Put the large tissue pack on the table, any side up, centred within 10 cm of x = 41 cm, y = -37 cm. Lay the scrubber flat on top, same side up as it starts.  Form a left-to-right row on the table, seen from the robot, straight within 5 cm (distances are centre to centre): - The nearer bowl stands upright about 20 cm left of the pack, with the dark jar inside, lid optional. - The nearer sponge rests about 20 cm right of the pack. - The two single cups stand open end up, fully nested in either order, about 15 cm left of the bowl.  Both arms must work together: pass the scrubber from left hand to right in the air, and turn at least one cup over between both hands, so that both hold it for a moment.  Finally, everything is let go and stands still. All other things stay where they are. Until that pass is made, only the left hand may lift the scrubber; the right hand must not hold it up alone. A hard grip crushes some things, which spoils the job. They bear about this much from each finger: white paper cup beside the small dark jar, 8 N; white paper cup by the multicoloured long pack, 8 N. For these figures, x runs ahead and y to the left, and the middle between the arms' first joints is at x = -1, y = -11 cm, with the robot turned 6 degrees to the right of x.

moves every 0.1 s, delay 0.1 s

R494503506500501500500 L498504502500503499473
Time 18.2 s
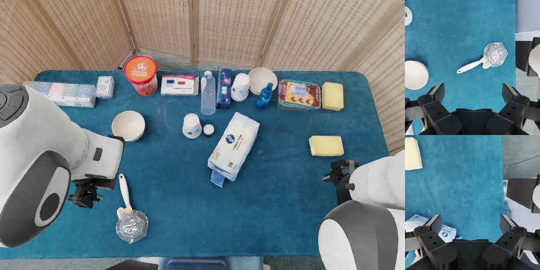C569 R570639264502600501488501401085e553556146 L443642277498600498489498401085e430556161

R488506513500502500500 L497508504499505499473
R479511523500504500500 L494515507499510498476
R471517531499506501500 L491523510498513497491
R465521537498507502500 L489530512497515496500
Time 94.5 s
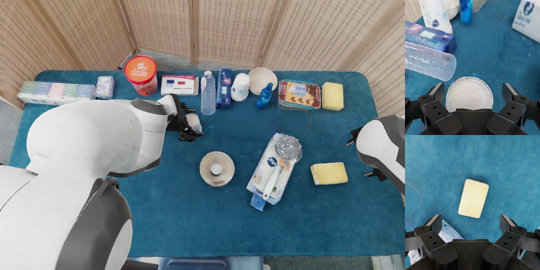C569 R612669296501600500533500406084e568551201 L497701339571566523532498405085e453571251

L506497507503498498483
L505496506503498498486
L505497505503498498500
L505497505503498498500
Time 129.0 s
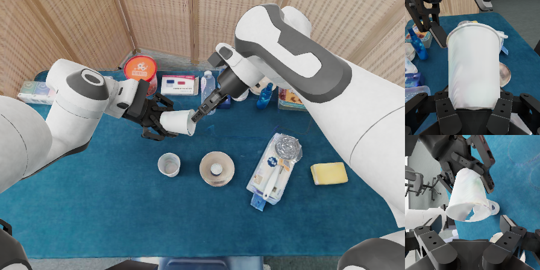C569 R495653320435564459532572562085e561570237 L482667320580558486482501402047e435557235

R476521483
R483515488
R490509493
R495504497
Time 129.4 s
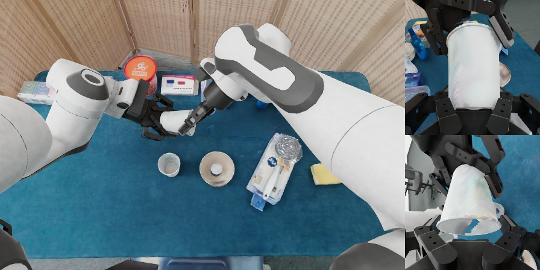C569 R488660315436564458532572561085e559570237 L482667320580558486482501402047e435557235

R498501499
hold
R498499500501500499481
R498499500501500499481
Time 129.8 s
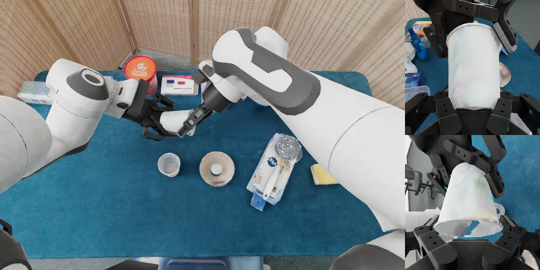C569 R488661314436564458532572561083e559569236 L482667320580558486482501402047e435557235

R498499500501500499483
hold
hold
hold
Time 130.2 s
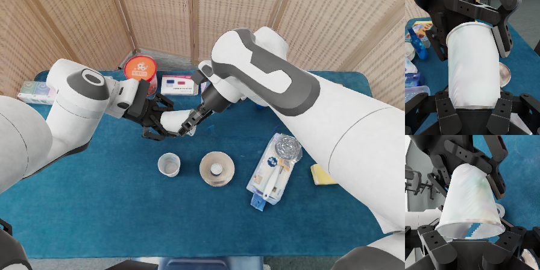C569 R487661314436565458532572562065e559569236 L482667320580558486482501402047e435557235

hold
hold
hold
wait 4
L500499501500500499538
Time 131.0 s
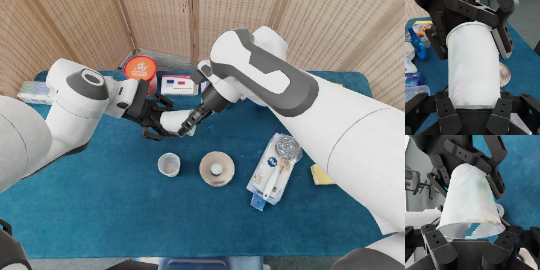C569 R487661314437565459533571562065e558569236 L482667320580558486482501402047e435557235

L500499501500500499538
L500500501500500499536
L500500502500500500524
L500500502500500500513
